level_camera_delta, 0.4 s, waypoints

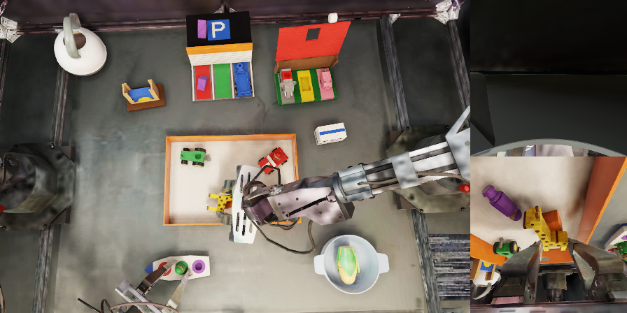R -41 681 46, -49 87 6, -11 1 -99, 36. L -134 692 -97, 59 27 76, -79 0 61, 31. Camera 725, -2 98 22, 100 2 0

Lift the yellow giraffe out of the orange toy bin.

R513462511489510488490 L500500500500500500501
